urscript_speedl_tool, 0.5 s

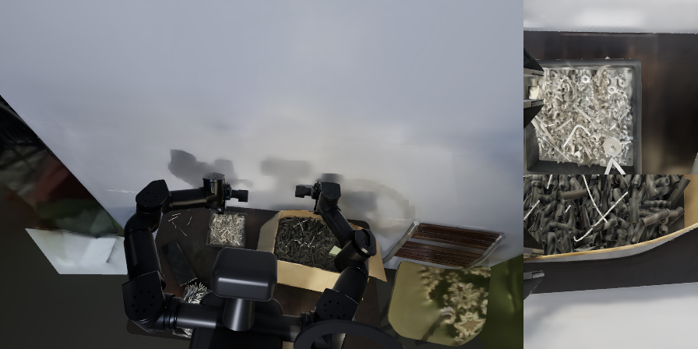R 307 1212 619, 0 100 -2, 19 2 98, 16. L -156 1189 606, 0 100 0, -4 0 -100, 23. Camera 1357, 2 82 57, 100 -3 0

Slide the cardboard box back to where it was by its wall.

speedl(in_tool([-0.001, -0.020, -0.068, -0.02, 0.01, -0.01]), a=5) # right
rq_move(159) # right
speedl(in_tool([0.000, 0.000, 0.000, 0.00, 0.00, 0.00]), a=5) # left
rq_move(199) # left
